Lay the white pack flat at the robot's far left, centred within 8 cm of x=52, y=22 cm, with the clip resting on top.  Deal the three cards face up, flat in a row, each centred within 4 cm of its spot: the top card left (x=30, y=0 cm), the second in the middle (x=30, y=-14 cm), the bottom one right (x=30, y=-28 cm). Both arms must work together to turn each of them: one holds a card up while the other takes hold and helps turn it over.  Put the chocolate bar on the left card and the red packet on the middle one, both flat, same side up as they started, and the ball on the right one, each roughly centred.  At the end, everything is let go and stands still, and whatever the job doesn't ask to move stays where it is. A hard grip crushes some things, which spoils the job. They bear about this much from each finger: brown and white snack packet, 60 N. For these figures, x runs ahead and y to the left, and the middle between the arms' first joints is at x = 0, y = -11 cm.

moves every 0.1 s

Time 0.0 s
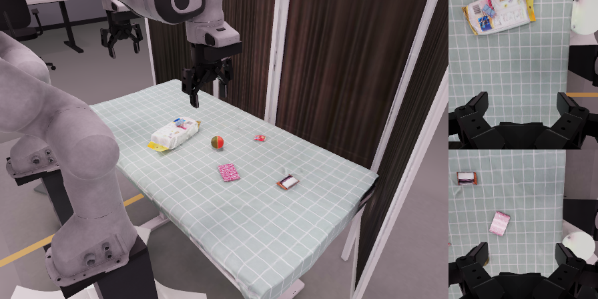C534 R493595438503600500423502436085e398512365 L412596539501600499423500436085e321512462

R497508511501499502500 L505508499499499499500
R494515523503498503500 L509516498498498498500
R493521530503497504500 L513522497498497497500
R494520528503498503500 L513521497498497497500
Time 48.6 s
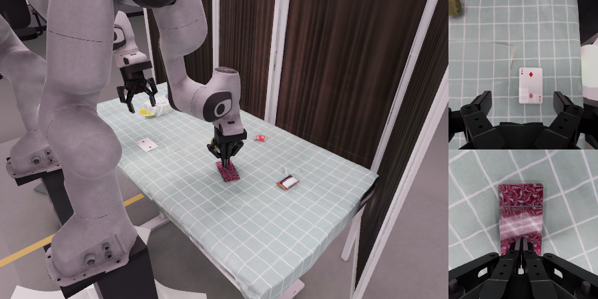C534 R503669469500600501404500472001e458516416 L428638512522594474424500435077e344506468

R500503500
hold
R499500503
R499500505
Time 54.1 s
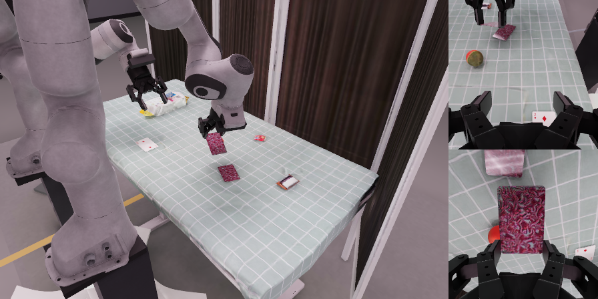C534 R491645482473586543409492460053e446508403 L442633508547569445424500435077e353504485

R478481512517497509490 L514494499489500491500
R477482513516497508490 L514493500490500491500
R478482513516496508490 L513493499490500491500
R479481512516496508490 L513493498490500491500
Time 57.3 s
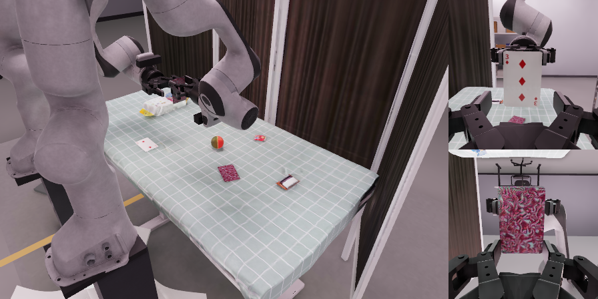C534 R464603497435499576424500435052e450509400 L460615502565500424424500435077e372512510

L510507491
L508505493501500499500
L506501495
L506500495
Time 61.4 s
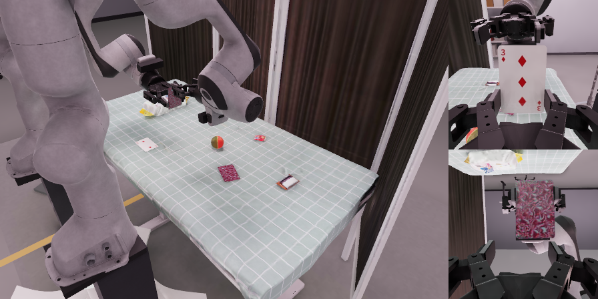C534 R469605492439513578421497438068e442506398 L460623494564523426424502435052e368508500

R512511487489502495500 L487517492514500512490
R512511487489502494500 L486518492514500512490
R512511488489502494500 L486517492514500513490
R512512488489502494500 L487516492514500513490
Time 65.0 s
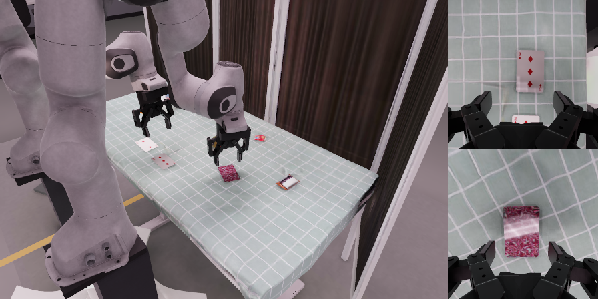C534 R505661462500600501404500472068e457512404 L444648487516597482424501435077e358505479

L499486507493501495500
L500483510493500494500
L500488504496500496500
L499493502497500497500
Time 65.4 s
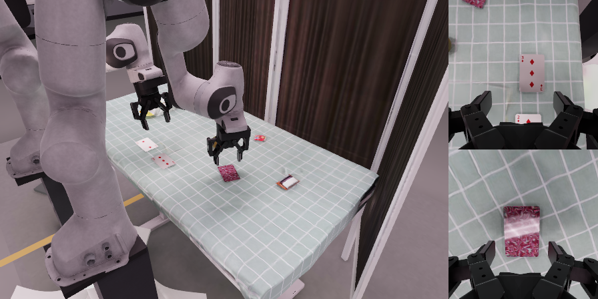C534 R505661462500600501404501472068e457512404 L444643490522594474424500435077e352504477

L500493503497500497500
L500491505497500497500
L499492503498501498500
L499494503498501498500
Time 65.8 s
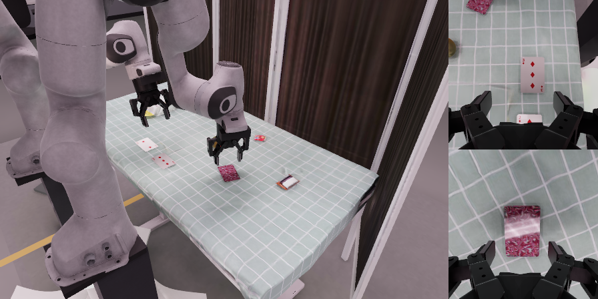C534 R505661462500600501404501472068e457512405 L444640491525592471424500435077e350504477

L500493504497500497500
L500493504497500497500
L500495502
L499498501
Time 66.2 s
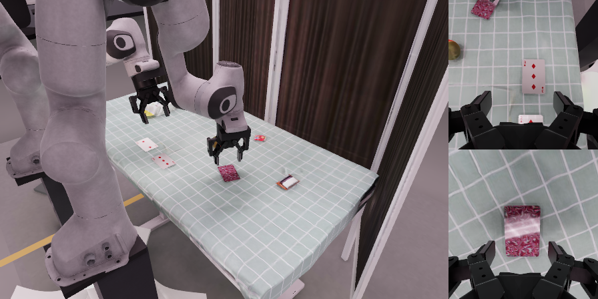C534 R505661462500600501404501472068e458512405 L444638492527591468424500435077e348504477

hold
hold
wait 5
R499508503
R498515505
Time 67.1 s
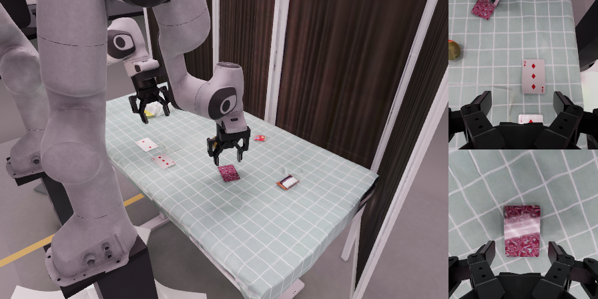C534 R505663462500600501404500472068e459513405 L444638492528591468424501436077e348504477

R498517506
R500513503
R501508501
R500508501
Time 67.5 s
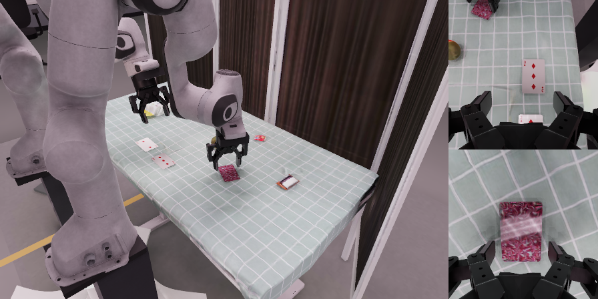C534 R504669464500600501404500472068e464516408 L444638492528591468424501436077e348504477

R500505501
R501505501
R501505500
R500506500
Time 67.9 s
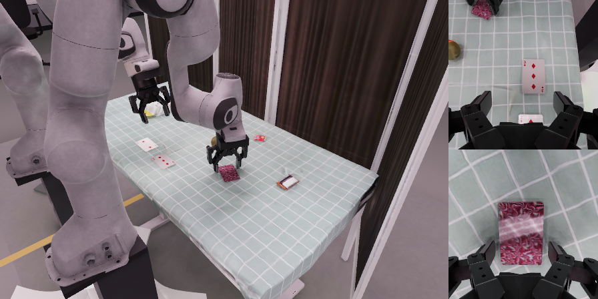C534 R504671464500600501404500472068e465517409 L444638492528591468424501436077e348504477

R500505500
R500504501
R500503501
R500503501
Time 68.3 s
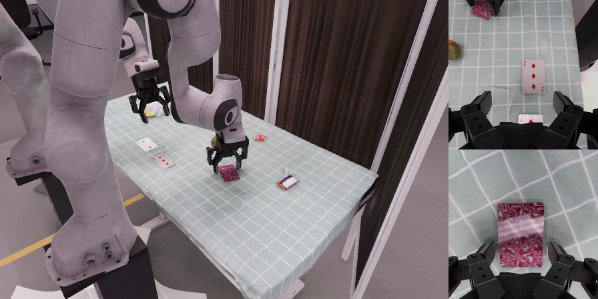C534 R504672464500600501404501472068e466518410 L444638492528591468424501436077e348504477

R500503501
R500503501
R500503501
R500503501
R500503501
R500503501
R500503501
R500503501
R500500501500499501500
R500496501
R501497501
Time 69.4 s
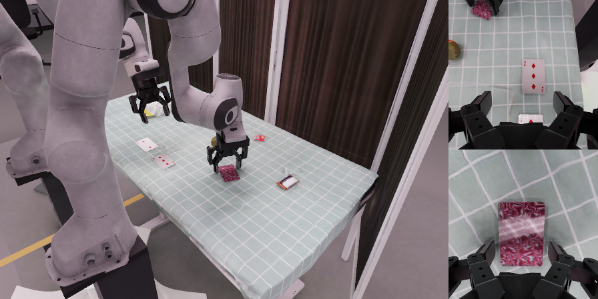C534 R505671464500600501404500472068e466518409 L444638492528591468424501436077e348504477

hold
hold
hold
R499499500500500500486
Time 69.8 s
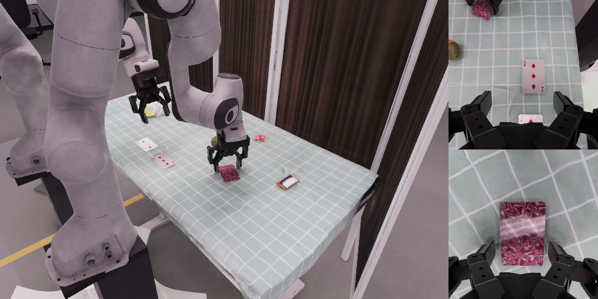C534 R505671464500600501404500471066e466518409 L444638492528591468424501436077e348504477

R499499500500500500486
R499500500500500500489
hold
hold
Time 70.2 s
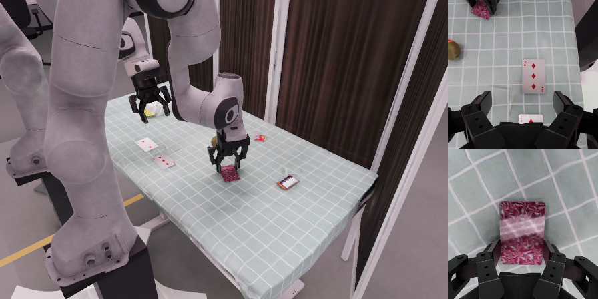C534 R505671464500600501404500471054e465517409 L444638492528591468424501436077e348504477

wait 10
R499490500502500501500 L503498503496500497500
R499479500504499502500 L506496507492500493500
R498468502510498505500 L508495509490500491500
R497465504514497508500 L508497508490500491500
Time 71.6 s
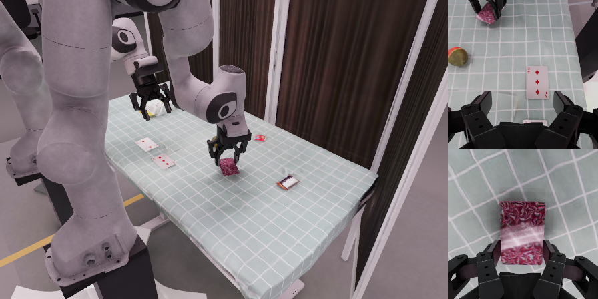C534 R504662465495599510405498470054e460513403 L446636495535584459424500435077e349504480

R491468508517496510500 L508496506490500491500
R488468511517496509500 L508495508490500491500
R483471516517496508500 L507495508490500491500
R481474516516496508500 L509495508490500491500
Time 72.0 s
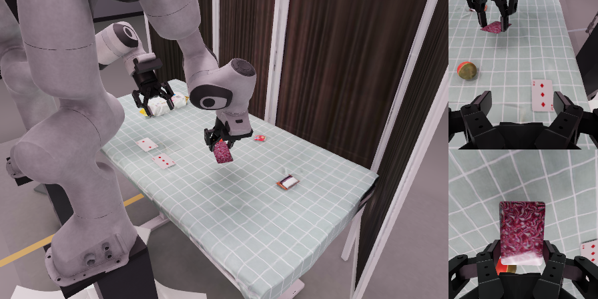C534 R497651470480592533407493463054e452509398 L448634498546571447424500435077e352504485

R480479518516496509500 L508495508491500491500
R480480519517496509500 L508495507491500492500
R480481520517496508500 L508494507491500492500
R479482519516497507500 L507494507490500491500
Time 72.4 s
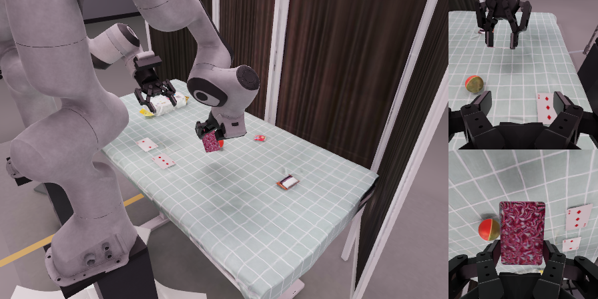C534 R488643478466578552411491456054e446507398 L451631500553557438424500435077e357505490

R479483519516497508500 L508494508490500491500
R479483519516496508500 L507494507491500491500
R480483518517496508500 L508493506491500492500
R481483519517497508500 L508492505491500492500
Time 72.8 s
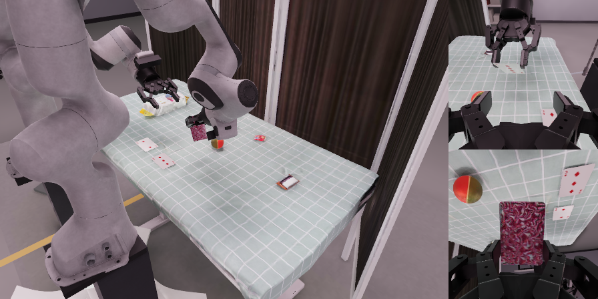C534 R477636486454558567415491449054e448508397 L454627502559541430424500435077e363506497

R480483518516497508500 L507492505491500491500
R481482517516497508500 L507492505490500491500
R482479516516497508500 L506492503490500492500
R484476515516496508500 L507491503491500492500
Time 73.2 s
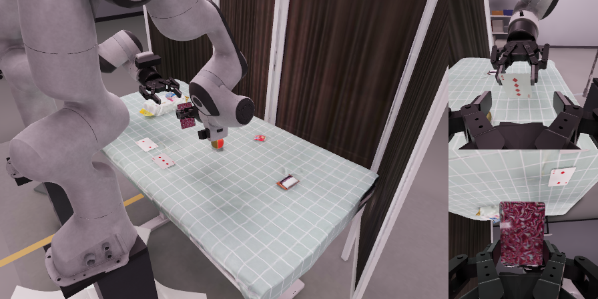C534 R468628493444534575418494442054e456510393 L456623504563523426424500435077e369509503

R489472512516496508500 L507490502491499491500
R493471510515497508500 L506491501491499492500
R498483504509498505500 L503497501495500495500
R499486502507498504500 L503497500496500496500
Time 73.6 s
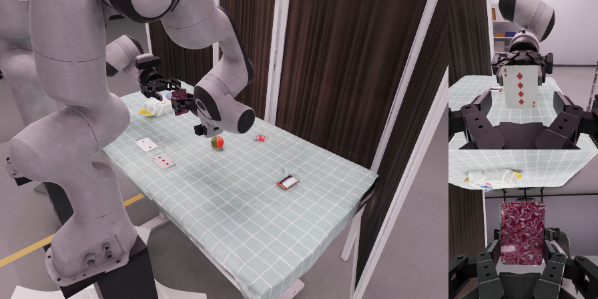C534 R464618497439514578421496438054e462512389 L458619504564509424424500435077e373511508

R499483502508498504500 L504494500495500496500
R500481502509498504500 L503496500495499495500
R502487500507499503500 L503498501497499496500
R501483500505498502500 L504494498
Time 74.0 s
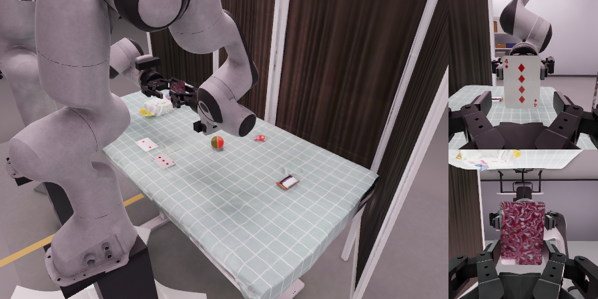C534 R463611498436502577423499436054e465514387 L458617503565500424424500435077e374513510

R502479500504498502500 L505490497
R502486500 L504493498
R501496500 L502499499
L501503500
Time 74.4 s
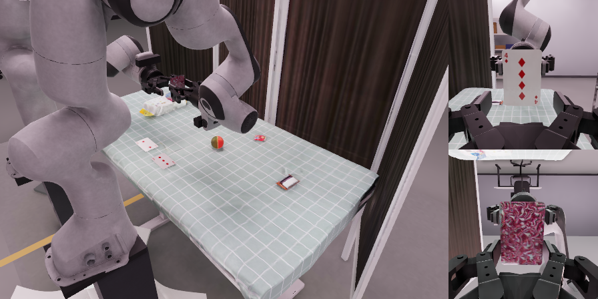C534 R463607497435499576424499435054e463513387 L459614502565500424424500435077e373512508

L502502500
R502500500 L502502500
L502502500
L501502500
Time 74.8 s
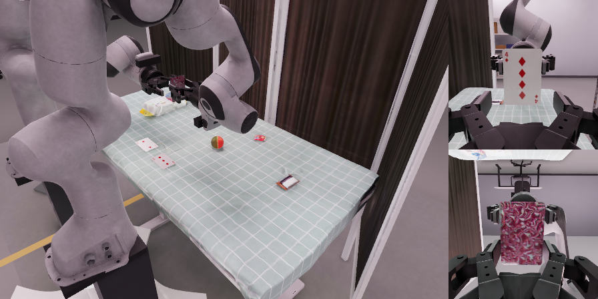C534 R464607497435499576424500435054e463513387 L459615502565500424424500435077e373512508

hold
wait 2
L504501495
L508502492
L509502490
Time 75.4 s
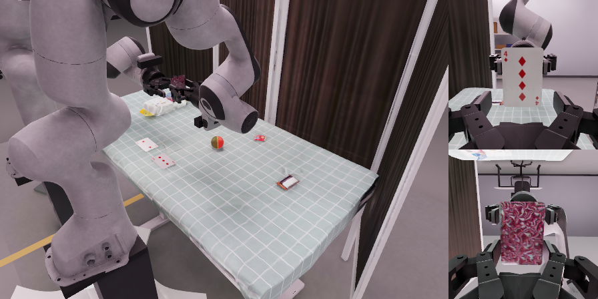C534 R464607497435499576424500435054e463513387 L461615500565500424424501435077e374512508

L504502496
L502500498
L503500497
L505500494
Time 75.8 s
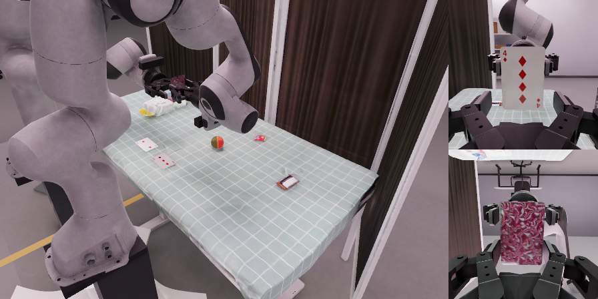C534 R464607497435499576424500435054e463513387 L463615499565500424424501435077e375512507

L504500495
L503500496
L503500496
L502500497500500500471
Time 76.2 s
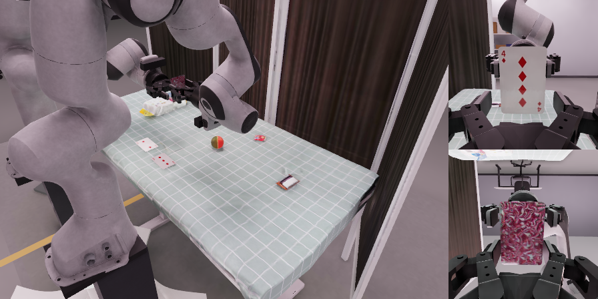C534 R464607497435499576424500435054e463513387 L465615497565500424424501435075e375512507

L501500498500500500471
L499500501500500500474
L499500501500500500484
L499500501500500500494
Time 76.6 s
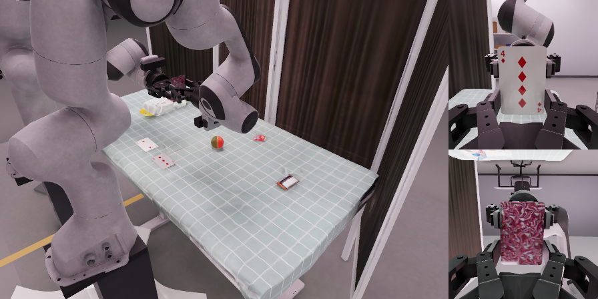C534 R464607497435499576424500435054e463513387 L465615496565500424424501435052e375512507

L499500500500500500495
L499500500500500500495
L499500500500500500495
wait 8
R501500500500501500514
R501500500500501500514
R500500500500500500511
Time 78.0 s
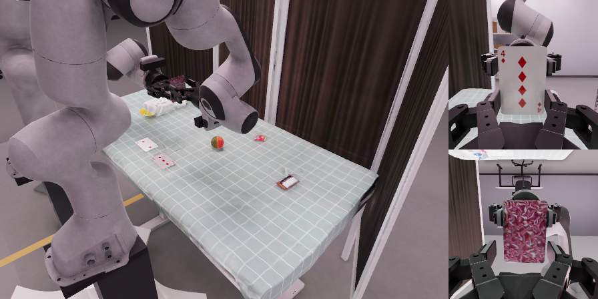C534 R464606497436499577423499436066e463513387 L464616496565500424424501435052e375512507

R498500500
hold
hold
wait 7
R509501490500496494500 L493510496506500506490
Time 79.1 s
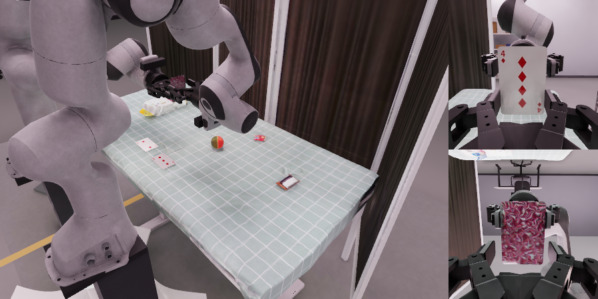C534 R464607497435500576424501435068e463513387 L464616496565502424424500435052e374511506

R518503479500492488500 L485520492512500511490
R527504475499490486500 L479522487515500513490
R525507478499490487500 L479520487514500512490
R523511482499490487500 L484523486514500512490
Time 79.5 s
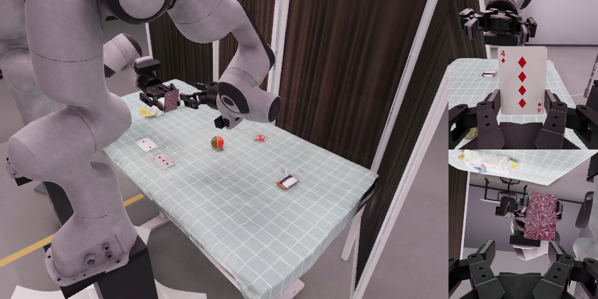C534 R474609488427516566436514425068e462512386 L457626492562529428424500435052e366507497

R525512483499490488500 L487523484514500512490
R527513484499490487500 L491523480515500513490
R526514485499490487500 L494522479515500513490
R525515486499490487500 L500521478514500512490
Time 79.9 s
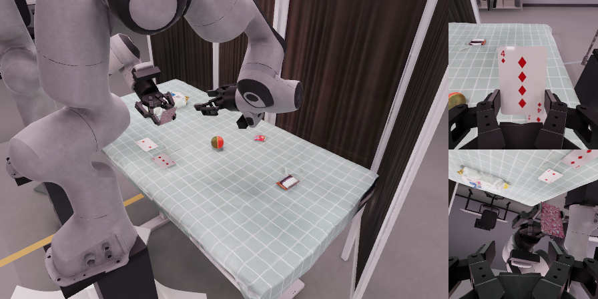C534 R485614480422532555451524416068e467515385 L453636484554555437424500435052e361505488

R525516486499490487500 L503520478514500512490
R527516486499490487500 L507519478514500512490
R527515486499490487500 L511516477515500512490
R527515487499490487500 L513515478515499513490
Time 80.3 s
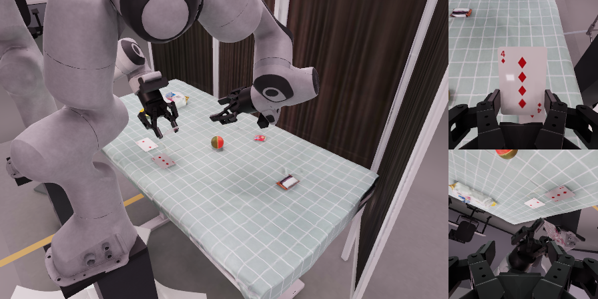C534 R497620474423548543469531410068e471517385 L456643475542576451424501435052e363505483

R527516486499490487500 L513516479515499513490
R526517486499490487500 L514515479514500513490
R526516486499491487500 L513516480514500513490
R527516486499491487500 L512515483514500512490
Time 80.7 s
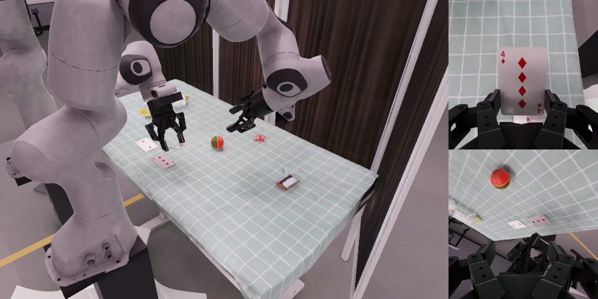C534 R508626468430564531489533406068e473519386 L461649466527591469424500435052e372508482

R516510492500494492500 L507509490509500507490
R515511493500494492500 L505508492507500507490
R509508495500495495500 L504507495506500506490
R517510492499494492500 L507512489509501508490
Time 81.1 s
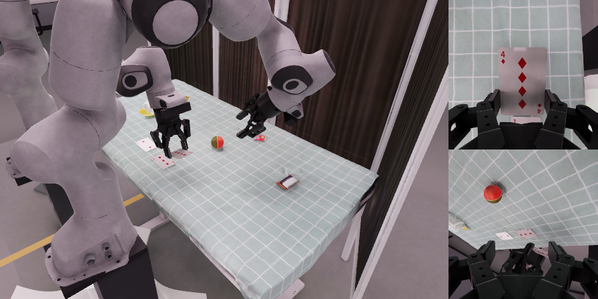C534 R514630465435572525500534406068e474519386 L464653461518596479424500435052e378510481

R511507494500496495500 L505511492507500506490
R517511492499495492500 L507515490511500509490
R521514488499492489500 L507520490513500511490
R529517486499490486500 L509525489515500512490
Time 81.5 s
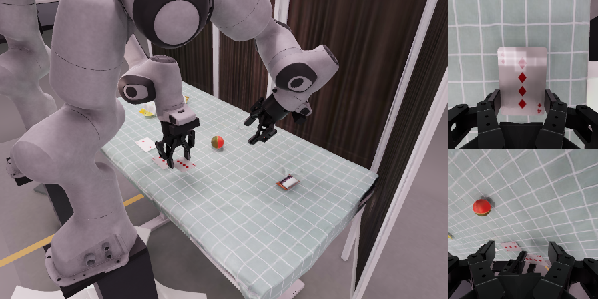C534 R522634460444581518514531406068e475520387 L466660456505600494424500436052e386513478

R527516486499490487500 L508523495510500507490
R527516486499490487500 L504517500505500503490
R527516487499490487500 L499511504
R526517487499490487500 L500510502
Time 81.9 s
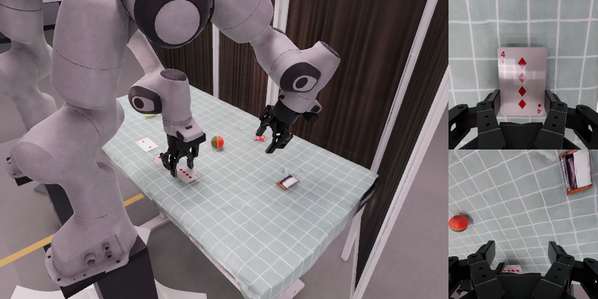C534 R534639454459591510534525409068e475520388 L467666455500600501424501435052e393518475

R526518486499490487500 L501508500
R526518486499490486500 L500507502
R526518487499491486500 L500503501500500500524
R525519487499491486500 L500501501500500500524
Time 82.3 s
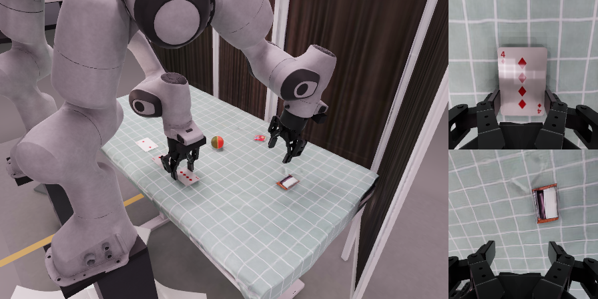C534 R546645448478597504550515415068e476521388 L467669455500600500424501435057e395519475

R522523488499490487500 L500500501500500500524
R521526489499490487500 L500500501500500500514
R515527493499491489500 L501485503
R510526495499493490500 L502470504
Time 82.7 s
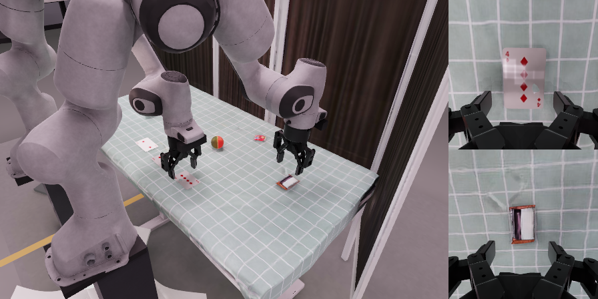C534 R554655444495600500563503422068e478523388 L468665456501600500424501435077e393518475

R505518498499496493500 L500470504
R502515500500498497500 L501475507
R500513500 L505479510
R501510500 L506482509
